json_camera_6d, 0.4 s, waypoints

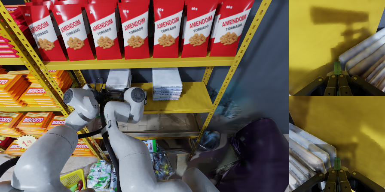R -133 18 966, -31 6 95, 2 100 -6, 0. L -228 20 969, 35 6 93, -1 -100 7, 0. Camera 752, -3 -66 -75
{"right": {"position": [-0.133, 0.018, 0.966], "rotation": [0.951, -0.004, 0.310, 0.024, 0.998, -0.059], "gripper": 0.000}, "left": {"position": [-0.228, 0.020, 0.969], "rotation": [-0.936, 0.035, 0.351, -0.012, -0.998, 0.067], "gripper": 0.000}}

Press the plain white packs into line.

{"right": {"position": [-0.133, 0.022, 0.962], "rotation": [0.951, -0.005, 0.308, 0.023, 0.998, -0.056], "gripper": 0.000}, "left": {"position": [-0.227, 0.023, 0.967], "rotation": [-0.935, 0.033, 0.353, -0.012, -0.998, 0.063], "gripper": 0.000}}
